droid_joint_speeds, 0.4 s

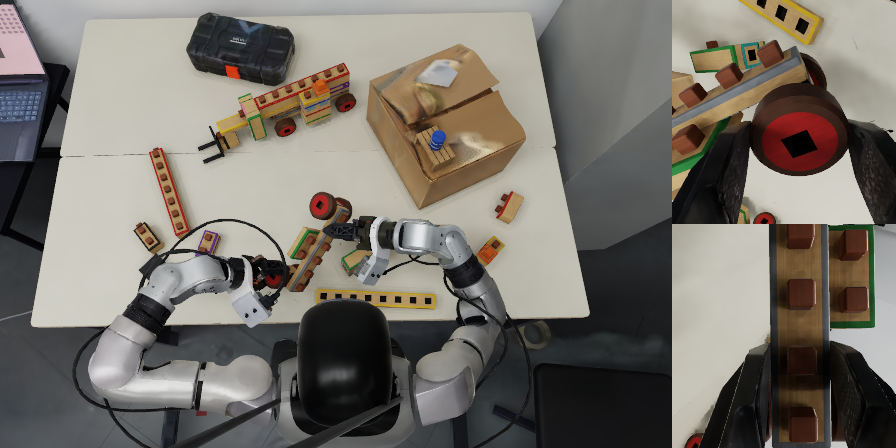R joints -51 -40 19 -7 -28 -46 54, 287 12 180, 23 84 -50, -12 53 84, 31. L joints -78 103 -71 -23 -4 -42 -44, 211 125 149, 13 -53 -84, -32 78 -54, 51. Camera 14 3 1034, 32 0 -95, -2 -100 -1

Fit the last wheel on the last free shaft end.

[-0.01, 0.02, -0.01, 0.01, 0.03, 0.00, -0.03, 1.00, 0.02, -0.02, -0.01, -0.04, 0.04, 0.06, 0.03, 0.87]
